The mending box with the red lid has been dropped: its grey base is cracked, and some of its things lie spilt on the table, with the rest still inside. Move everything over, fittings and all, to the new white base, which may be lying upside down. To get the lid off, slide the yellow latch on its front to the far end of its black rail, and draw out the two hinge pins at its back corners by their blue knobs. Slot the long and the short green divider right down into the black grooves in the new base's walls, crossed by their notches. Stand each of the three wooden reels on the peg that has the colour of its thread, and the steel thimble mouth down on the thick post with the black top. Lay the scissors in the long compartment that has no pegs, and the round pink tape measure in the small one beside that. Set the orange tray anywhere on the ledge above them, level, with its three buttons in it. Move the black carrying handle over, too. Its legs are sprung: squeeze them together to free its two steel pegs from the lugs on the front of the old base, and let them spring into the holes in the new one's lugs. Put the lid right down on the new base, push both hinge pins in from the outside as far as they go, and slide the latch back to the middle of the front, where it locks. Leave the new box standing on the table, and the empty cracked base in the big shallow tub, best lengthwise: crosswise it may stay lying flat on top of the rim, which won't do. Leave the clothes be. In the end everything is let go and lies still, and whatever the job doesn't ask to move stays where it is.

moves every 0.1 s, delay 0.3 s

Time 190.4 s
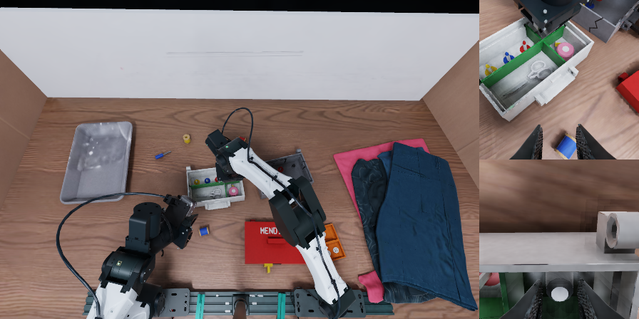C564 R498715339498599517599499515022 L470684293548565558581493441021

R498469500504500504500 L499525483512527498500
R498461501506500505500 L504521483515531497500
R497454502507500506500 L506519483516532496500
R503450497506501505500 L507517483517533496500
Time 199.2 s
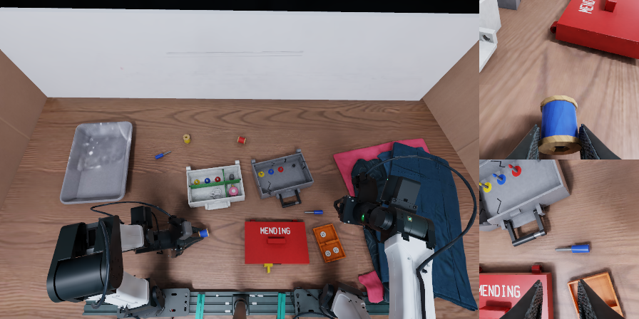C564 R575677302478584549595529494022 L472711285589542518525487404025

L490485543497504521500
L489495546494503520500
L492500530495501515500
L493501527497502517500
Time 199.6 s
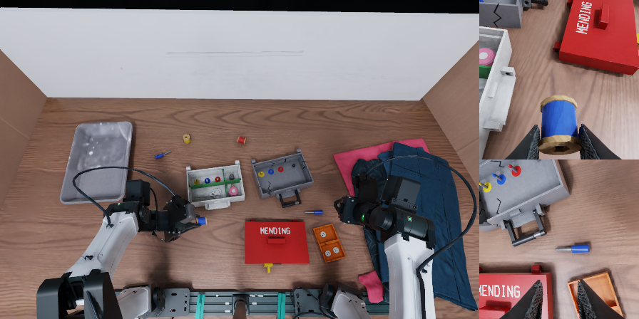C564 R575677302478584549595529493022 L471693293580559510518492402025

L494502525496503521500
L494502531495505525500
L493503531495505527500
L492504531496504528500
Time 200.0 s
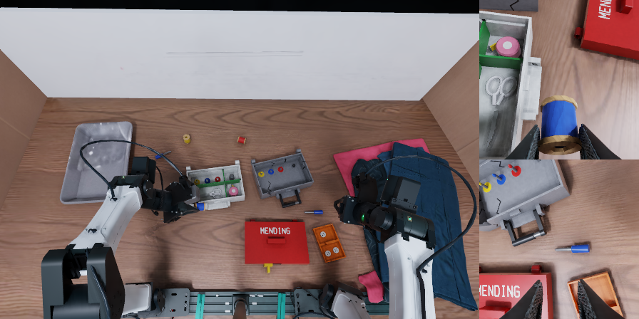C564 R575677302478584549595529493022 L470692303570571503516489402025

L492505530497504529500
L492504529499504529500
L492504529501505529500
L492503529502505530500
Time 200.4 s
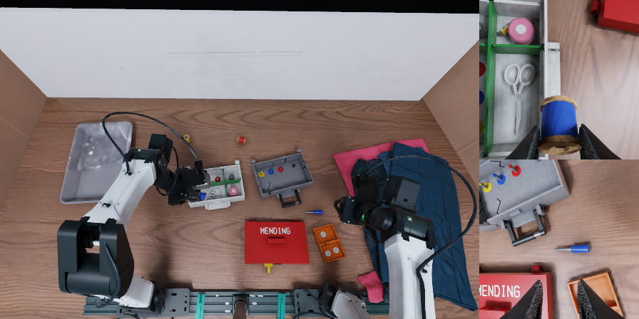C564 R575677302478584549595529493022 L470691312551586494510487401025

L492502529503505530500
L493502529504505530500
L494501530505505530500
L498502533507505529500
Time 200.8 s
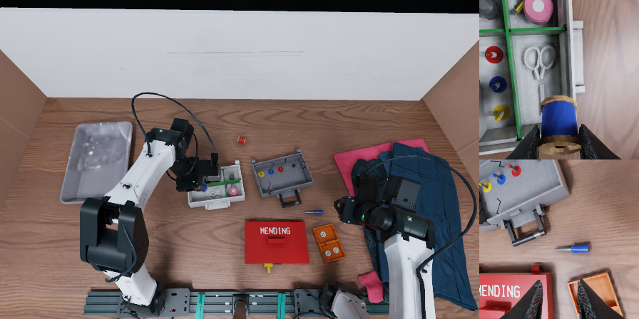C564 R575677302478584549595529493022 L471691320526596489505488401025

L502504536509505529500
L500510531510505529500
L497515524510505528500
L493512516508503522500
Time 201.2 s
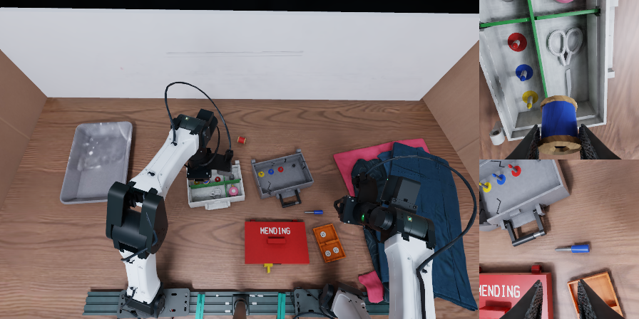C564 R575677302478584549595529493022 L473691328499600492498492400025

L492510514507502517500
L492508513506501513500
L495510511505500510500
L496511509504500509500
